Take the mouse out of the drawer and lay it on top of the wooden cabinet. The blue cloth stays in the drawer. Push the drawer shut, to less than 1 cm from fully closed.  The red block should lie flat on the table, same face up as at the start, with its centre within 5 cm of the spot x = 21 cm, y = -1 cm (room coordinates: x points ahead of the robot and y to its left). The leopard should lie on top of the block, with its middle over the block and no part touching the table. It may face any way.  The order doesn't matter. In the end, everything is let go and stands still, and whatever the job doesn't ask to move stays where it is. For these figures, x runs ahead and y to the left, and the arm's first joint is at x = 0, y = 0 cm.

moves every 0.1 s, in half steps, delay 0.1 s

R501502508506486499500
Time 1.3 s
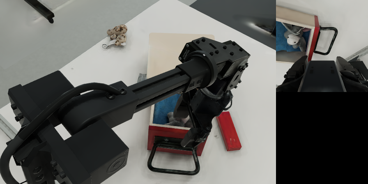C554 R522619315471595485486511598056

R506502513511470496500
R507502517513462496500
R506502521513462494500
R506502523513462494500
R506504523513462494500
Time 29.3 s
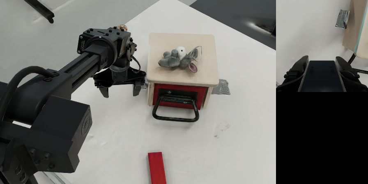C554 R491629346498599514400499491054

R482498560
R480498572503500504500
R483502545
R489504544500500502500
R492500560503502504500
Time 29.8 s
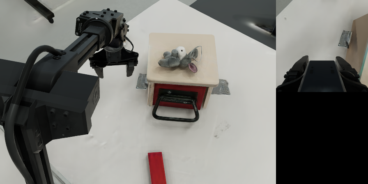C554 R488628359497598517400499491054

R490502573503502504500
R491504544
R495506543501500504500
R500504559
R500506573503502504500
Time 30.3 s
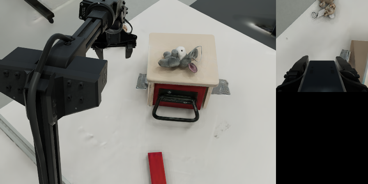C554 R488628374496598522400498492054

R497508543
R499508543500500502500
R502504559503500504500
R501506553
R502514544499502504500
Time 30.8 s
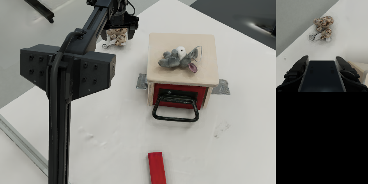C554 R489629388495597525400497491054

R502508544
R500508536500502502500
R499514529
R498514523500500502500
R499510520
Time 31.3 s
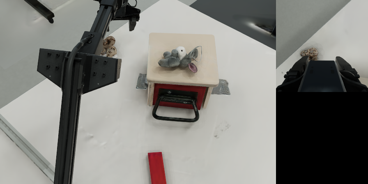C554 R489631397494596527400496492054

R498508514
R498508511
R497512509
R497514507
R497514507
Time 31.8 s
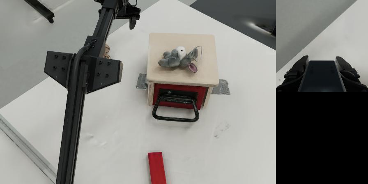C554 R489634401494596528400496492054

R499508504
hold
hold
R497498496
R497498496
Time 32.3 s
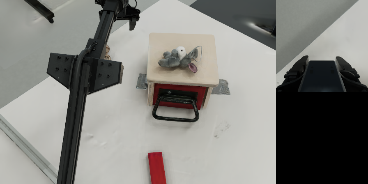C554 R489635401494596527400496492054

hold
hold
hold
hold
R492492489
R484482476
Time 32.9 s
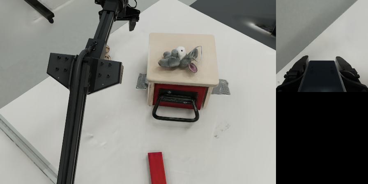C554 R489635400494597525400495492054

R472482464499496496500
R465484459499494492500
R467492459487486484500
R470496467482482477500
R482500479487486484500
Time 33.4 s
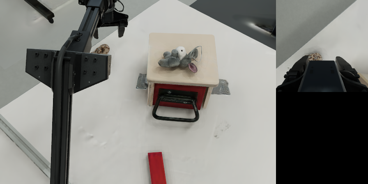C554 R481633391499598517401502485054

R484506480488488488500
R490508479485488484500
R491508481485488486500
R489508486488490490500
R494512489493492493500
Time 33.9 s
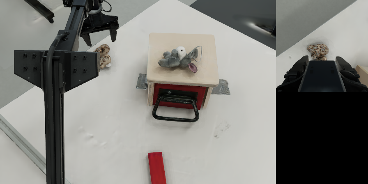C554 R477634387508599507403509477054

R499514492497494494500
R501518492497496494500
R499516494497496494500
R500512498
R502508500
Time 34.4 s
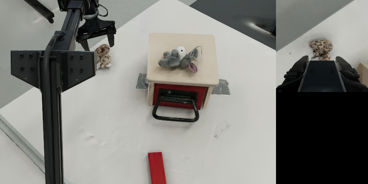C554 R477637384510600503404510475054

R504506499
R504506501
R505504503
R505502503
hold
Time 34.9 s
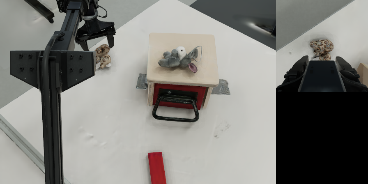C554 R477637384510599503404511475054

hold
hold
hold
R504516499
R510532498
R511538496
